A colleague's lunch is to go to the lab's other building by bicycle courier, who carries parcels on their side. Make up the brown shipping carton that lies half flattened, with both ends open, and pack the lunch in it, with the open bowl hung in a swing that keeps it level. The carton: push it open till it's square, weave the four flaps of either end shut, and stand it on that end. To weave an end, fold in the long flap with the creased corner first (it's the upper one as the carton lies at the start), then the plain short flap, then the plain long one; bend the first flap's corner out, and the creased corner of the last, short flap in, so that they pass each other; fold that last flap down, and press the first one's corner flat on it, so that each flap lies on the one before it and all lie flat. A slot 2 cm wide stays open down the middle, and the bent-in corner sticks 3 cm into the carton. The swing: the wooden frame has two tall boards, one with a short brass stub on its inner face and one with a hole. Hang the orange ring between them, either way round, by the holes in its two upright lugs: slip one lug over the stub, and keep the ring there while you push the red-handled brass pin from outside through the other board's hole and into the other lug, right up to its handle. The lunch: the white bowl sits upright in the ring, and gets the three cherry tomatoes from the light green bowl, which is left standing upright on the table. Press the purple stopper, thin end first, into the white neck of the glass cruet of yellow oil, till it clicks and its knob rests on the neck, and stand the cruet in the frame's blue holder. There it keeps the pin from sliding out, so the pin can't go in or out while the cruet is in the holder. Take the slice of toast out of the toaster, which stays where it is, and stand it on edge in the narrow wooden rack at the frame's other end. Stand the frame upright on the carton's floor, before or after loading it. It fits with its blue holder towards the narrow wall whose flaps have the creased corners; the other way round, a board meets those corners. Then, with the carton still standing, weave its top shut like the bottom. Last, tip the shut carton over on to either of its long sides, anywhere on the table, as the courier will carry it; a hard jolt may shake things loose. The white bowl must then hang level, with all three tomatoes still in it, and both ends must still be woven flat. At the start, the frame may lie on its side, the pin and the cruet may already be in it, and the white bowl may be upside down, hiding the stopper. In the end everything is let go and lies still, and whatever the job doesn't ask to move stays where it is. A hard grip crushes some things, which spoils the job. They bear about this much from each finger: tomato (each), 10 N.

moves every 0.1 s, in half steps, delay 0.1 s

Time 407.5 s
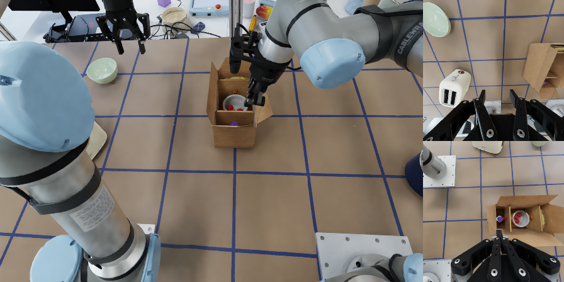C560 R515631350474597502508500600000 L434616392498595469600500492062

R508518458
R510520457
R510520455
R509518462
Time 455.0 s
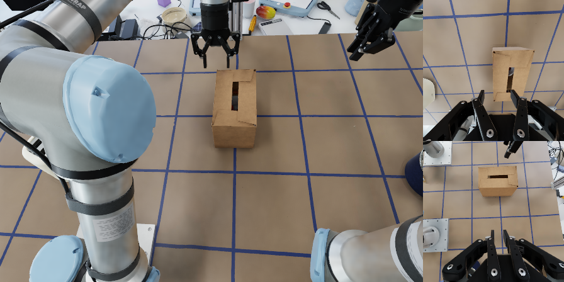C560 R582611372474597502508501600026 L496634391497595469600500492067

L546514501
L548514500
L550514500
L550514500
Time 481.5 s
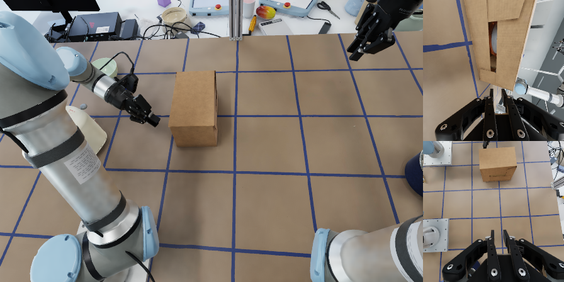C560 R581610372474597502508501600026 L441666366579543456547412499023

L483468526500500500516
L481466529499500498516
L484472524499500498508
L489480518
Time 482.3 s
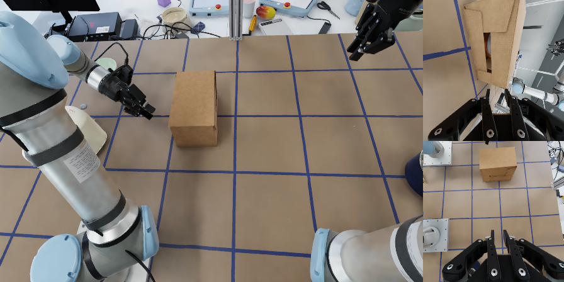C560 R581610372474597502508501600026 L438660370579542456547412499038

hold
hold
hold
hold
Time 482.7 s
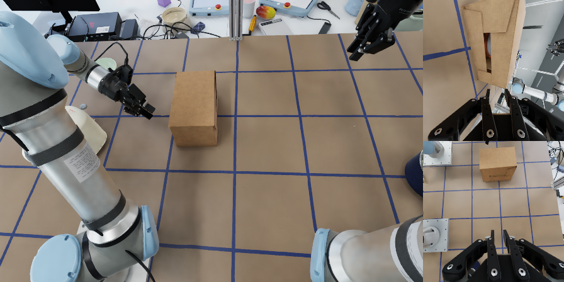C560 R581610372474597502508501600026 L438660370579542456546411499038

hold
hold
hold
hold
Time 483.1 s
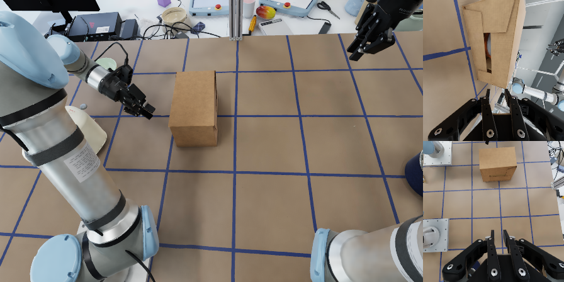C560 R581610372474597502508501600026 L438660370579542456546411499038

hold
hold
hold
hold
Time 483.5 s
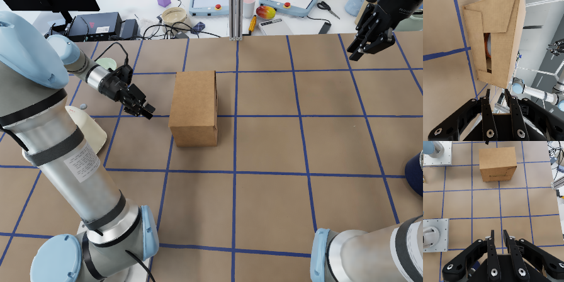C560 R581610372474597502508501600026 L438660370579542456546411499038

done
